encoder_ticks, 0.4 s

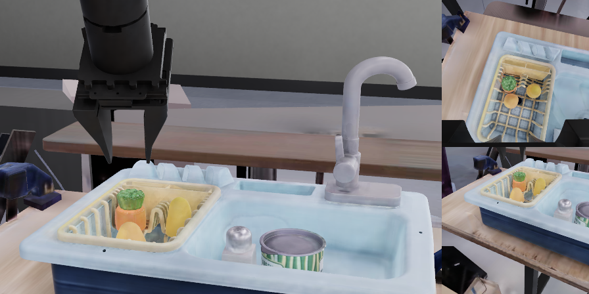R joints 0 82 77 -52 -9 -12, 328 14 171, 54 15 -83, 25 -97 0, 35. Camera -256 -242 356, 93 26 -28, 27 -96 0
2043,2979,2926,1454,1949,1906,35

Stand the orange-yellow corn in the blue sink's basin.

2062,3056,2905,1506,1937,1864,36
